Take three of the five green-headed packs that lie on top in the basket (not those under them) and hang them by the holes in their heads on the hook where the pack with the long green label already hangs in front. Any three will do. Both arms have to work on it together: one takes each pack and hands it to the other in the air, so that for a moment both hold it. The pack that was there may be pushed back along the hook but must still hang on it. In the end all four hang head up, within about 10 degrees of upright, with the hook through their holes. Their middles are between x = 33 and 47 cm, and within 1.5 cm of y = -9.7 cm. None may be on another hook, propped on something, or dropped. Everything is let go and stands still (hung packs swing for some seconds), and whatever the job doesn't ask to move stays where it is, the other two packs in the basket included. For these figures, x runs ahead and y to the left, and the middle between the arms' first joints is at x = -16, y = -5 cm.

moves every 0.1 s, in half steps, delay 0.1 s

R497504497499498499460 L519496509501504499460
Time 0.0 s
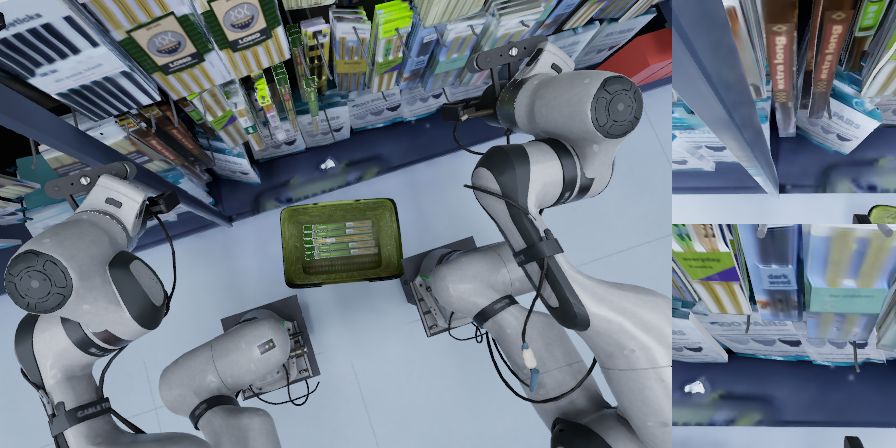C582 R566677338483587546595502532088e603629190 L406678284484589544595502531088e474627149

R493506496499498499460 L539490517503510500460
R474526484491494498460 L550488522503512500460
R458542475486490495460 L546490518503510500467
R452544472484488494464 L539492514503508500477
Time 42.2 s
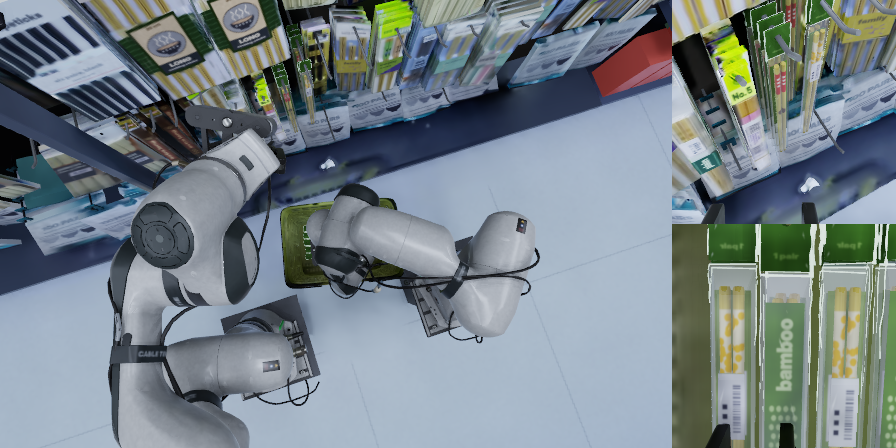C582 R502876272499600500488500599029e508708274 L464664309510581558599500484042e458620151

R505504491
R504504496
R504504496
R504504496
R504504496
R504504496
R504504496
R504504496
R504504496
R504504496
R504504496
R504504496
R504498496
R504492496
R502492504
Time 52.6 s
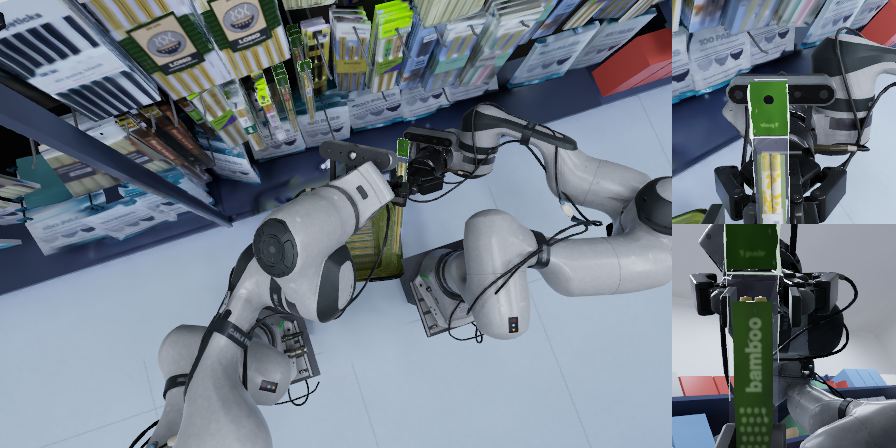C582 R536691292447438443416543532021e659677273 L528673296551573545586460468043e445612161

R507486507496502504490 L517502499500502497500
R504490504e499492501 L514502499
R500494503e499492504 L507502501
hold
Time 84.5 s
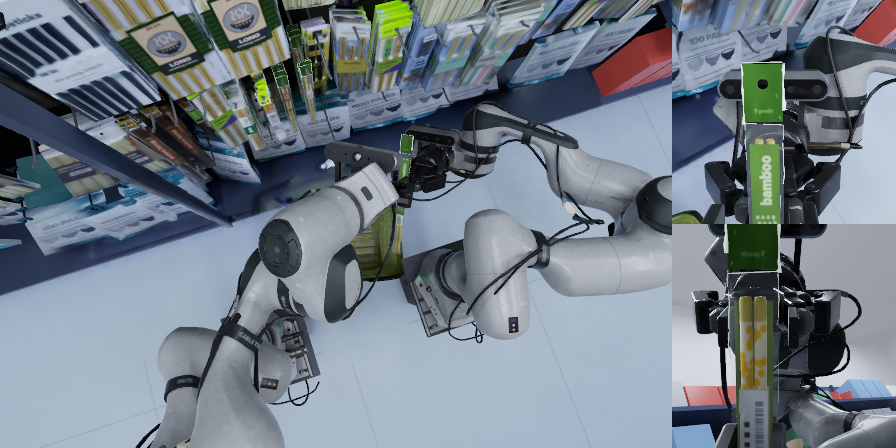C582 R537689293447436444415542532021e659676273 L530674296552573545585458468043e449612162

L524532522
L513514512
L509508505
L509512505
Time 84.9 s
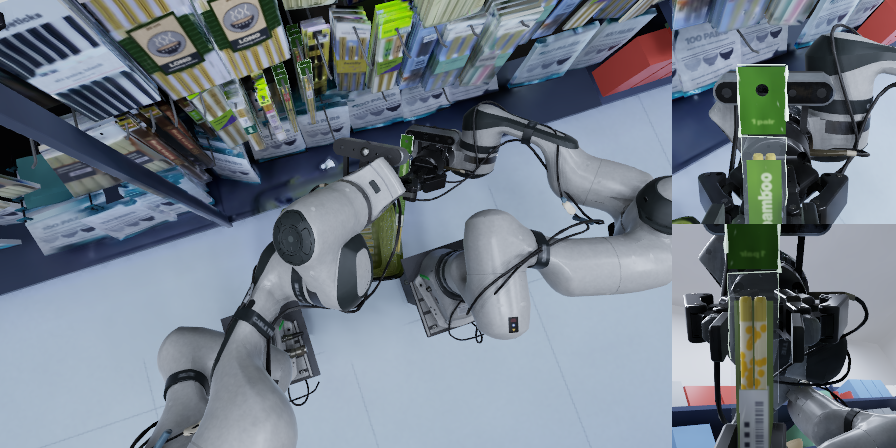C582 R537689293447436444415542532021e659676273 L534679299552573545585458468043e451608168

L512516508
L510512509
L509508505
L509510505
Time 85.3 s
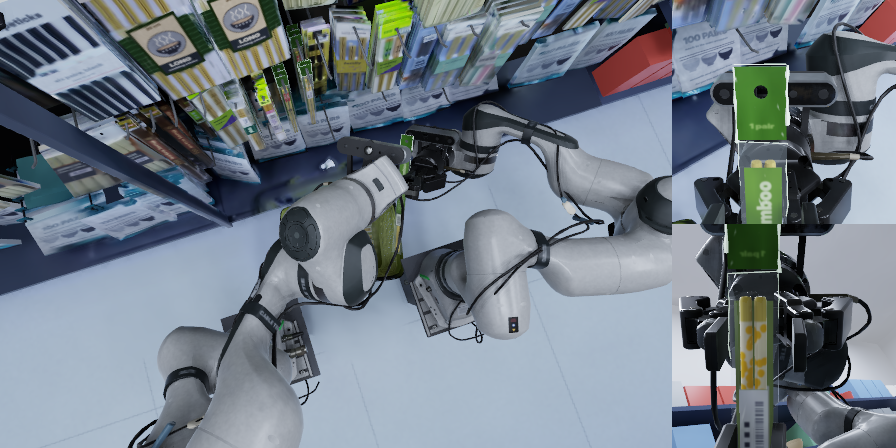C582 R537689293447436444415542532021e659676273 L535681301552573545585458468043e451607171

L509512505
L507508507
L504502501501500499460
L501500499501500499460
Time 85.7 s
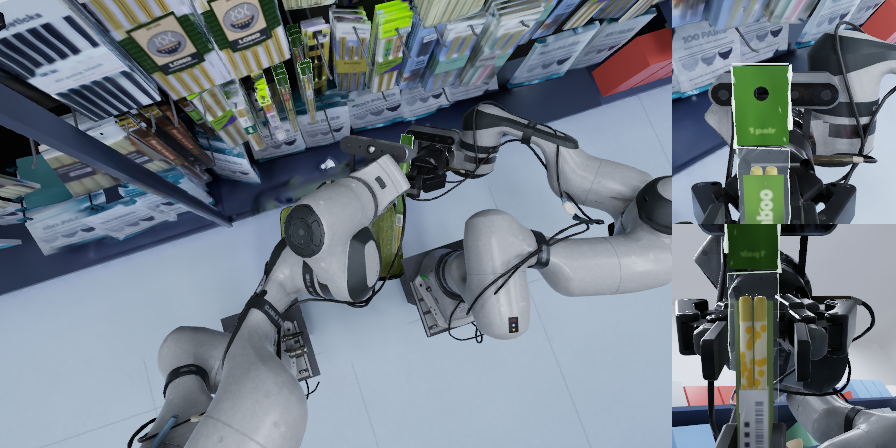C582 R537689293447436444415542532021e659676273 L537683302552572545585458468034e452606174

L500500497500500500461
L499500499500500500472
L500498500500500500479
L500500500500500500479
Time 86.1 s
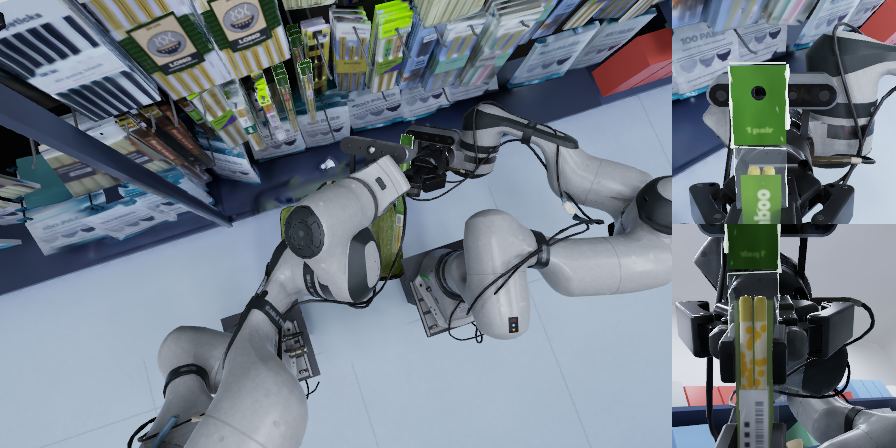C582 R537689293447436444415542532021e659676273 L537683302552572545585458468022e452606174

L500500500500500500479
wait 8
R500500500500500500522
R500500500500500500522
R500500500500500500522
R500500500500500500513
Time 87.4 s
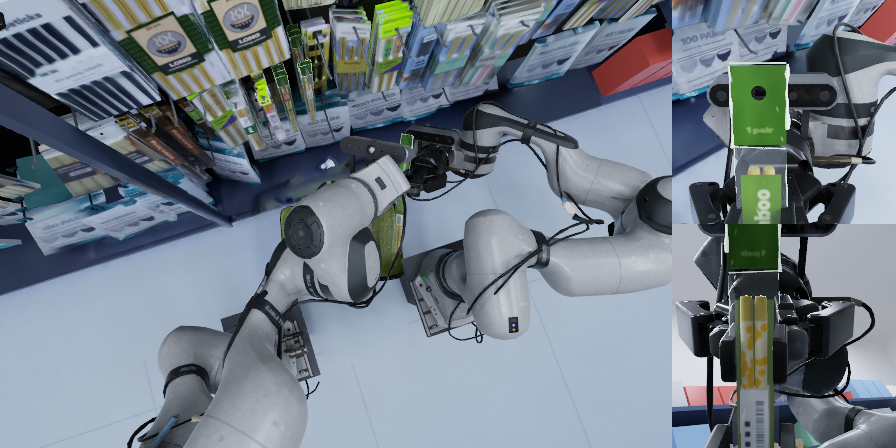C582 R537689293447436444415542532040e659676273 L537683302552572545585458468022e452606174

R500502500
hold
R501502501 L477480492500496503490
L456462486502492504490
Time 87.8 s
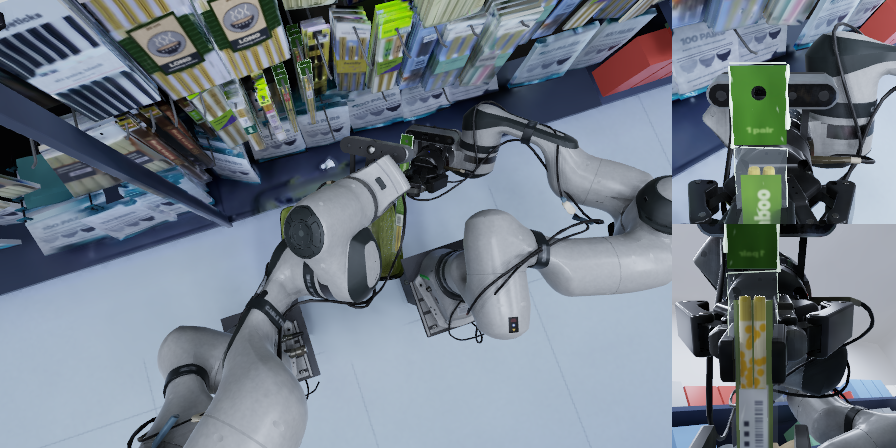C582 R537689293447436444415542532043e659676273 L536682302552572546585458469021e452607171

R503502500 L443452480503490506490
R516520515 L442478504505482513490
R531536531 L439500534508474518490
R527530527e494504519 L463508531505482513490
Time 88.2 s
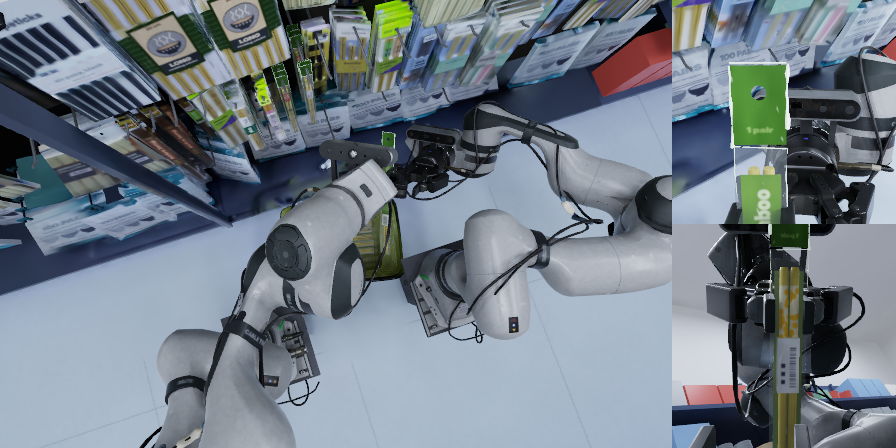C582 R540693296447436445415542533043e659677274 L523676303540574555592467479021e454613160

R509512511e494496519 L469506528506482511490
R497502500 L458506534508476515490
R503504508 L438512549511468521490
R509506511 L443510548509468519490
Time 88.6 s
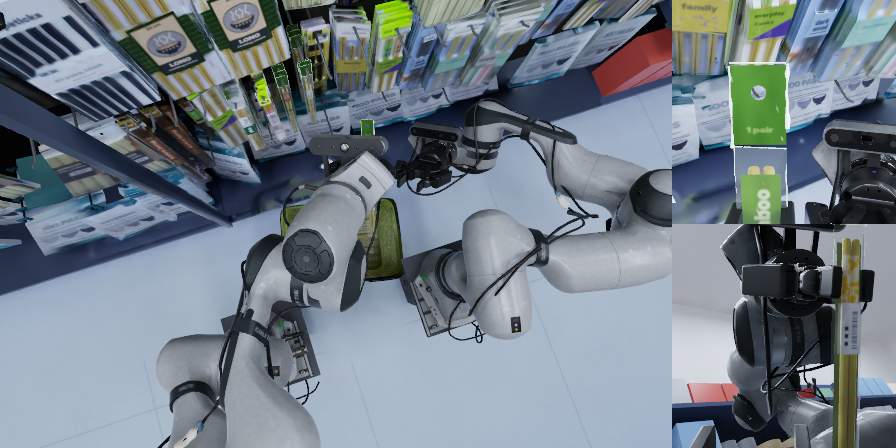C582 R541696298447436444415542532043e658677277 L513678312519573565598478495021e468617159

R509506508 L447508546511470518490
R506506505 L445508548509468519490
R504504504 L445510548509468519490
L447508546509470519490
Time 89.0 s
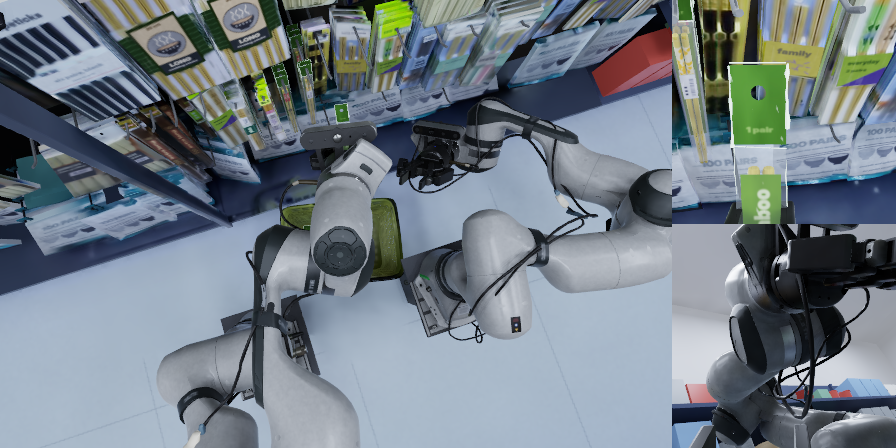C582 R542696299447436445415542532043e658677277 L502679320498570571598489514021e481622160

Re498492509 L467506527505482513490
Re498490509 L476506524505486510490
L477508522505488507490
L470510530505486510490
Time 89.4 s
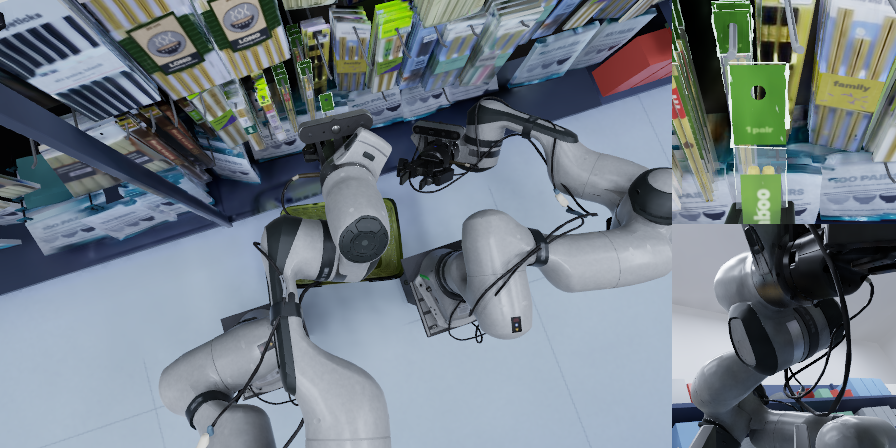C582 R542697299447436444415542532043e658677277 L495681326482566573596497526021e494627163

L478506526503488508490
L488502516502492504490
L491506510
L493510510
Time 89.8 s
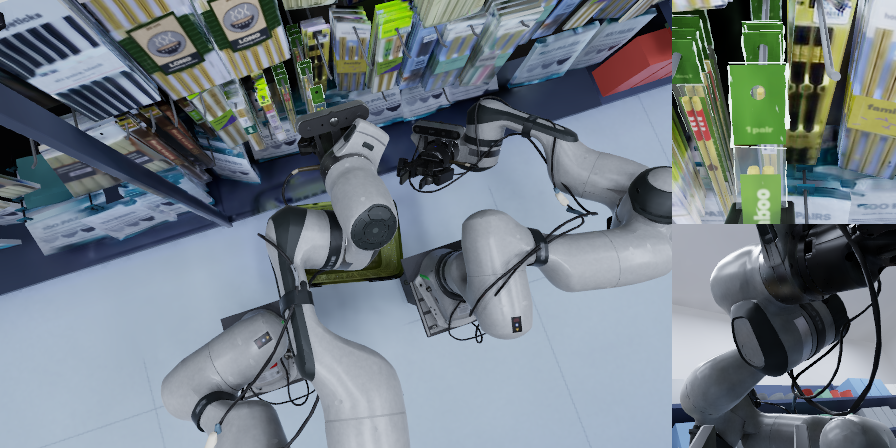C582 R543696299447436444415542532043e658677278 L492682330477565573595499531021e499629167

L493510513501498501490
L494510516
L495508514
L495508514
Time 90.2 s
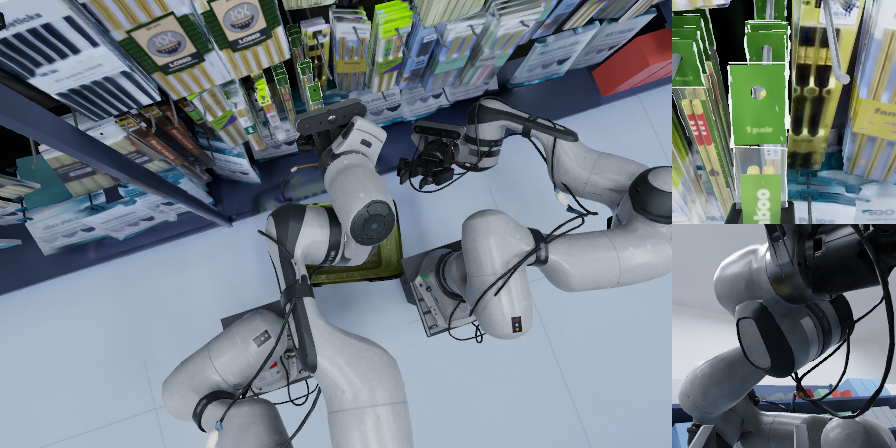C582 R543696299447436444415542532043e658676278 L491683332476564573595500532021e500629169

L498506509
L499504504
hold
hold
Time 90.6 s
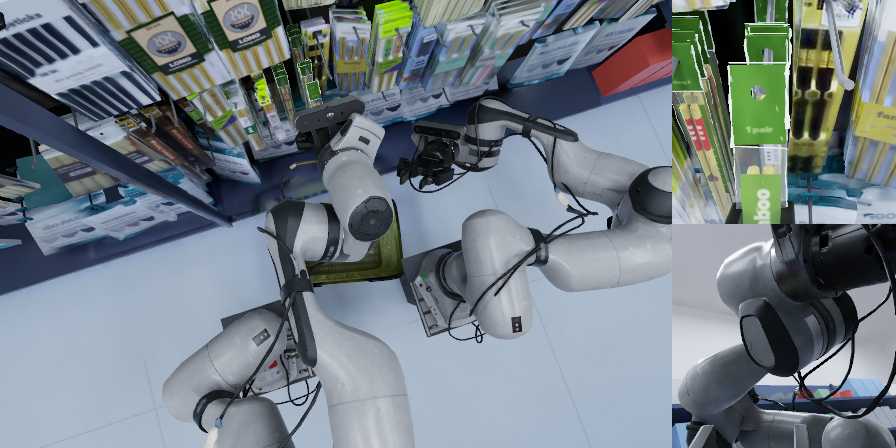C582 R543696299447436444415542532043e658676278 L491684333476564573595499532021e500628171

hold
L499506507
L498510511
L496512516
L498510517
L498508517
